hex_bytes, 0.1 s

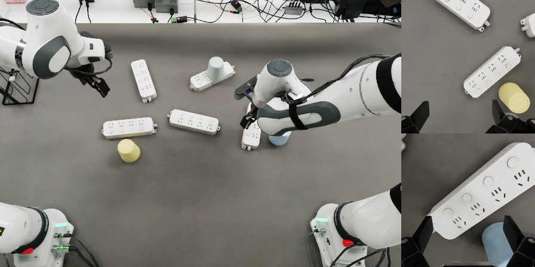R 234 952 460, 0 100 0, 79 0 61, 88. L -352 792 501, -1 100 0, 83 1 -56, 88. Camera 1034, 2 92 39, 100 -2 0

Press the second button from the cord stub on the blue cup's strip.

802800829800800800000800800800800800800001
